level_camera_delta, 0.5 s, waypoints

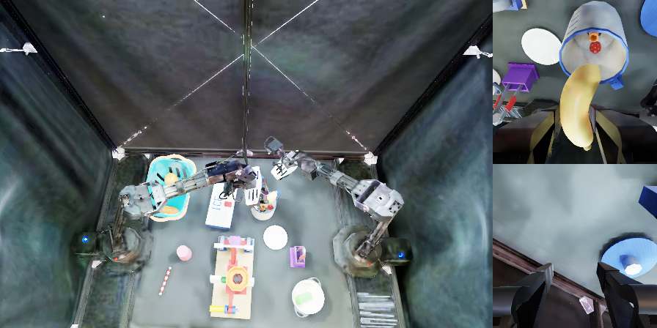R 169 1158 544, -18 96 23, -77 1 -64, 48. L 96 1051 382, 47 87 -14, 5 13 99, 28. Camera 1247, 2 90 44, 100 -2 0

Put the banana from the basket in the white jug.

R499488501502500502501 L499556502501500500472
